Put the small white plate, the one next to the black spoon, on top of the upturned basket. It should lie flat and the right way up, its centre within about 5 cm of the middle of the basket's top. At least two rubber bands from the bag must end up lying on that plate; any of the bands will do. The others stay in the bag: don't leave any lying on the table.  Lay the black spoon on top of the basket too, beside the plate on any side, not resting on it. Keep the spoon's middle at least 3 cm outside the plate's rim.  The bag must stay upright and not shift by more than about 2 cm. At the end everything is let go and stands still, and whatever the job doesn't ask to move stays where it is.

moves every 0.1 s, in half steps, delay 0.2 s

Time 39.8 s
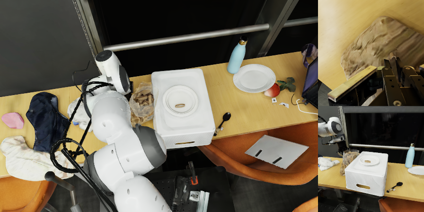C563 R462767394519598498536495593013e476654289

R523416472495454502490
R531408462493448502490
R532406458493444502490
R532406458494442504490
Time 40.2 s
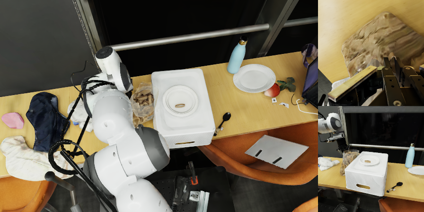C563 R464760393518598500521497598013e479648286

R535396466494452504490
R540384476497462503490
R584396492499478504490
R626412504499488504490
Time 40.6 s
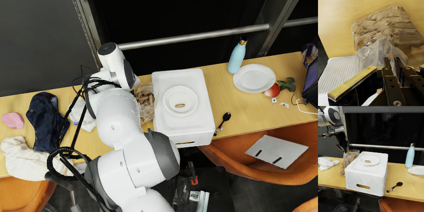C563 R468749388517599501497500600012e483639280

R663446513499494504490
R682472518
R684490521499498504490
R675498526
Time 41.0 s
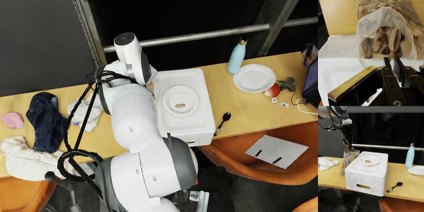C563 R486736388514599501489500599012e492631275

R655516530502498507490
R641530533504498508490
R591560530504498506490
R549584530
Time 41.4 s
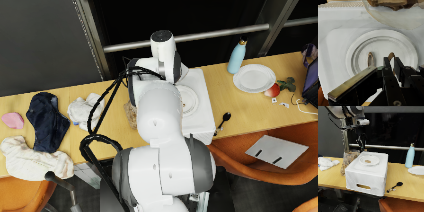C563 R514737389512599499488502599012e500631277

R513586528
R494578528
R492558529
R494542528
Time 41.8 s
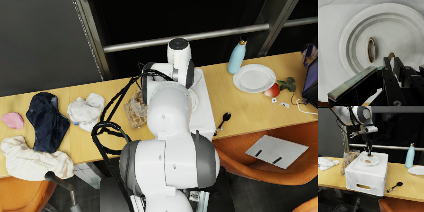C563 R524746389511599499488502599012e503633281

R499520527
R499508525
R499500525506500502514
R499496525
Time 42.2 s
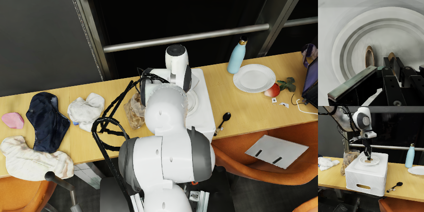C563 R523755390511599499488503599012e502637284

R498498523504498501505
R498498523
R499498521504500501504
R500498519502500501509
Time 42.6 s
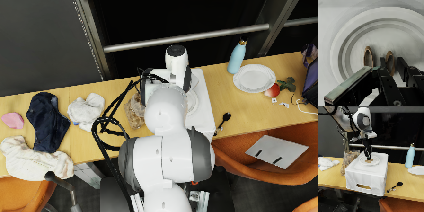C563 R523755390511599500488502599020e502637285

R501500515502500501506
R501502509
R501502504
hold
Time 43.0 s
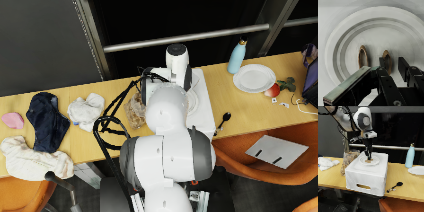C563 R523755393511599501488500599026e502637285

hold
hold
hold
hold
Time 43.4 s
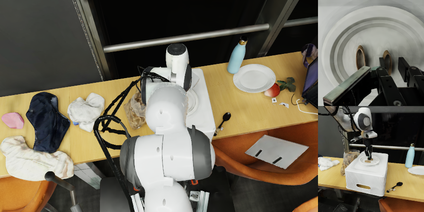C563 R523755393511599501488500599026e502638286

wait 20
R499478497
R499454497
R524422494499492502505
R548398491497484501505
R598416482496470505514
R638446477495458507511
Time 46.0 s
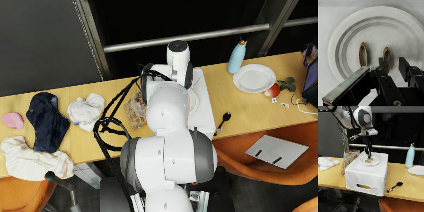C563 R523751393509600501487500599028e503636284

R667478472493450508519
R672500470492446510510
R665510472492446512520
R658508480493444513511
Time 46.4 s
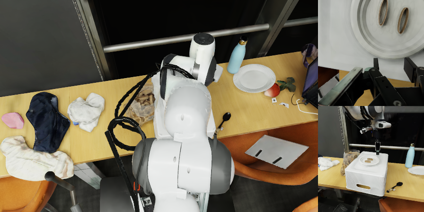C563 R544739388505600500466502594049e512632280

R655512487493444513521
R658520492494442511512
R640562499494446511518
R624602504495448509509
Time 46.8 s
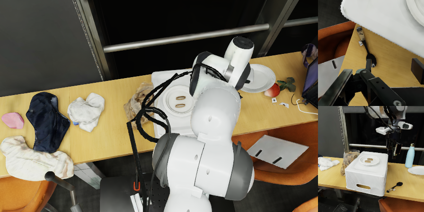C563 R570738380498600496441502581069e522633280

R578638513494460506507
R539658520494470504500
R513648528497480501500
R503630533501486498500
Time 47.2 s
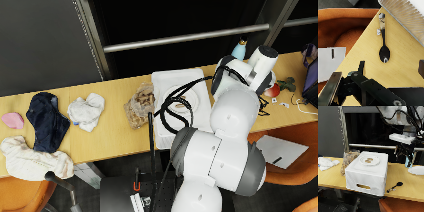C563 R586750376493599492424500564083e531640286

R506596532503492497500
R509570529503494497500
R515542524505496498500
R515526522505498498500
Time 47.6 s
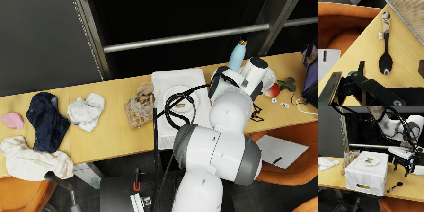C563 R585767377493599489419500559083e533649292

R516518521505500498500
R516514521
R514516520
R512516519
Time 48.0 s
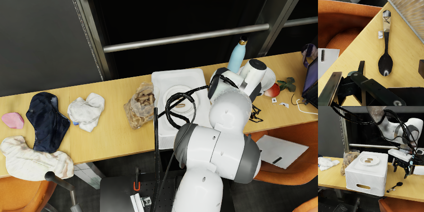C563 R585770377492599489418500558083e534651293

R511516517
R509514512
R506508506
R503502503
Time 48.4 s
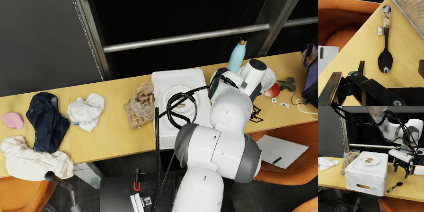C563 R586771379493599491418500558083e535652293

hold
R498496499
R499496497
R497498497
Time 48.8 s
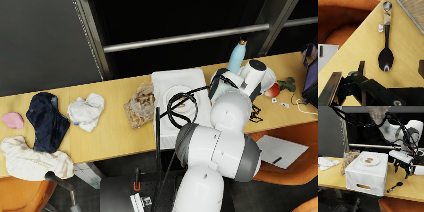C563 R587772380494599491418500558083e535653294

R497498497
R496522494
R494544492
R493574489500502500500
R493588489
R493588489500504500500
R494562492
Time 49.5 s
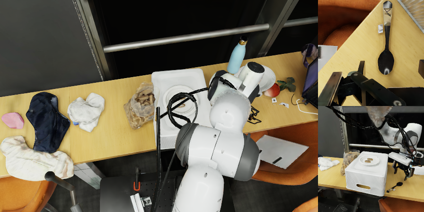C563 R586778380494599491418500558083e535655295

R496548494
R497538497
R497534497
R499532497
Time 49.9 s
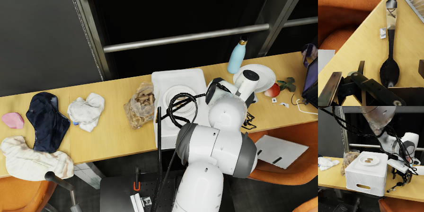C563 R585788378494599491419500558083e536660297

R499528497
R499526497
R498524499
R498522499
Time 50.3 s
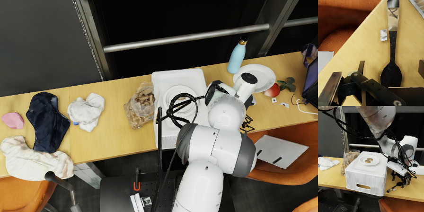C563 R585792378494599491419500559083e536662298

R500522500
R500518500
R502514501
R501510503501502498492
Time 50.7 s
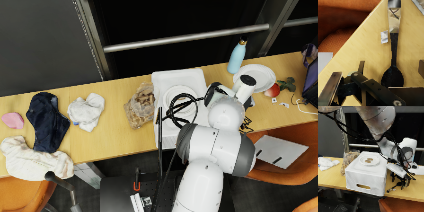C563 R585795377494599491419500559083e537663299

R501508503500502500492
R501506503500502500460
R501506503500502500460
R501504503500502500460
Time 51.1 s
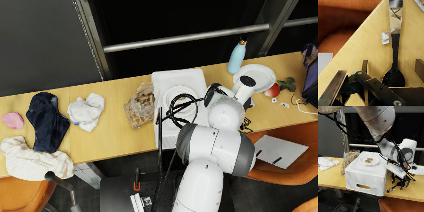C563 R585796377494599491419500559072e537664299

R501504503500502500460
R501504503500500500460
R499504502500500500460
R498506499500500500468
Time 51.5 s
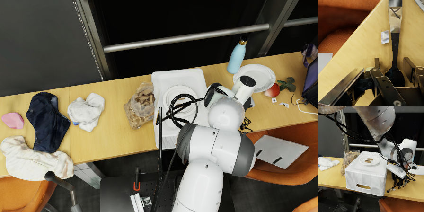C563 R585796378494599491419500559037e537664299

R498506499500500500468
R498506499500500500468
R498506499
R498506499
R498506499
R498506499
R498506499
R498506499
R498506499
R498506499
R498506499
R498506499
R498506499
R498506499
R501480498
R503456499
R507406498
R512356496
R514312490498504499490
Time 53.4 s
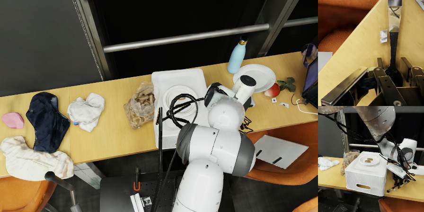C563 R585795378494599492419500559033e537663299

R512286483496506501490
R506280477496514501490
R499284472494522498490
R470304460494534498490
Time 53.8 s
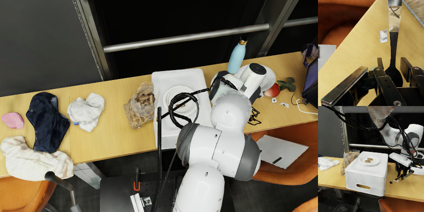C563 R588773381493600494421498561033e536654294

R442322449492546497490
R392376428492554497490
R356424409492558497490
R331464391492558499490
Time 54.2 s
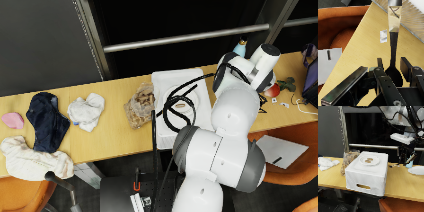C563 R585745381491600496433497574033e531641286

R325484384494558498490
R329494384497556497490
R336494382499556497490
R379520399499544496490
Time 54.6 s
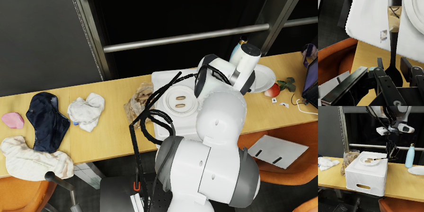C563 R560740373489599495458500591033e522629275

R417548417501530496490
R462560440501516496490
R488564457501508498490
R497548471
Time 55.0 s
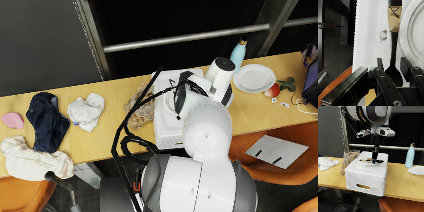C563 R542744364489599497477500597033e516622266

R500538483
R498522489
R497510490
R496500492502500501514
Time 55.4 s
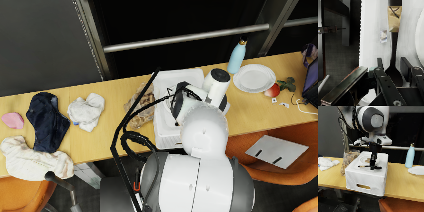C563 R541753360490599497481501598032e516623267

R496496492
R497494490
R497496490502498501496
R497496490
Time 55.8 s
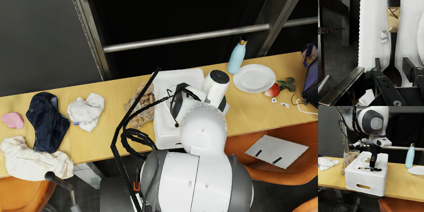C563 R541756360490599497481501598043e516624268

R496494492502498501504
R496494492501498503512
R498494493501498503510
R498494495
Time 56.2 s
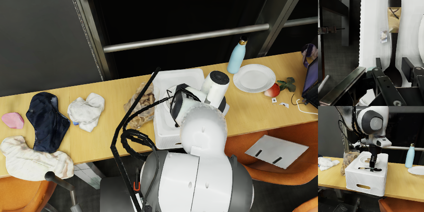C563 R541756359490600497481501598041e516623268

R499494497
R499496497
hold
hold
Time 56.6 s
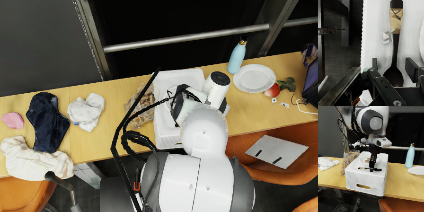C563 R541755359490599498481500598047e516623267

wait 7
R499478502
R499454502
R501410496
R501372490
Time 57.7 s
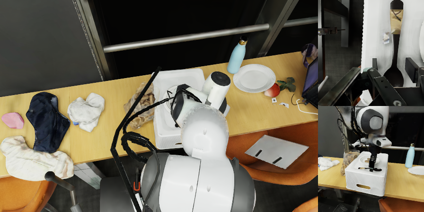C563 R540754359489599498480500598047e516622266

R505348479
R506340470497504497500
R506358466495504496500
R506380466495504496500
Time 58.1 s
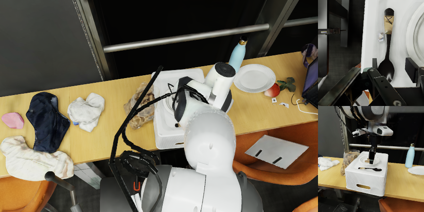C563 R540738359488599500479498598047e517619258

R508414473493504495500
R510440478494504494500
R511468487494504494500
R512486491494506494500
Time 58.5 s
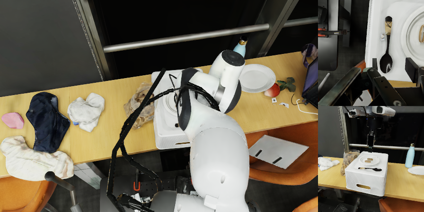C563 R539720355487599500479497598047e518615246

R511494493494506494500
R511496493493504495500
R510496495493504495500
R510496495493504495500
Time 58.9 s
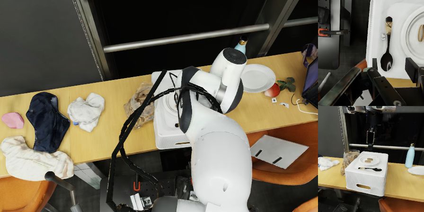C563 R539718354488599500479497598047e518614244

R509496499495504496500
R506498502
hold
hold
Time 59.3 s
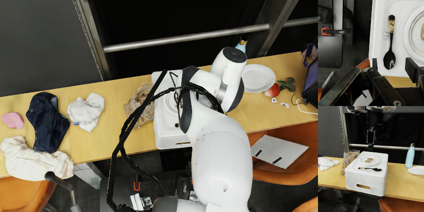C563 R540717353489599498481499598047e518614244

R501504503
R501504503
hold
hold
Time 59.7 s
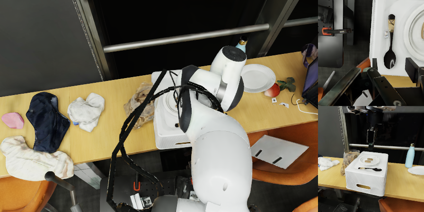C563 R541717354489599498481500598047e518614245

hold
hold
hold
hold
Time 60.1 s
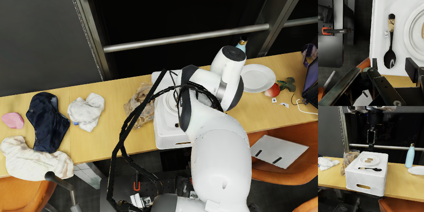C563 R541718354490599498481500598047e518615245

hold
hold
hold
hold
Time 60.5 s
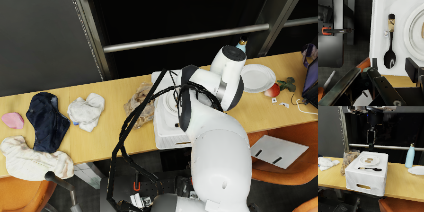C563 R541718354490599498481500598047e518615245

hold
hold
hold
hold
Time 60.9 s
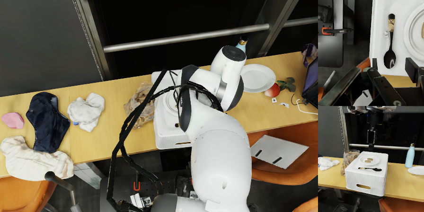C563 R541718354490599498481500598047e518615245

hold
hold
hold
hold
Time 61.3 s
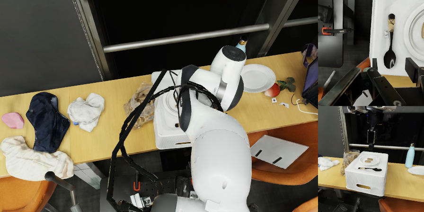C563 R541718354490599498481500598047e518615245

done
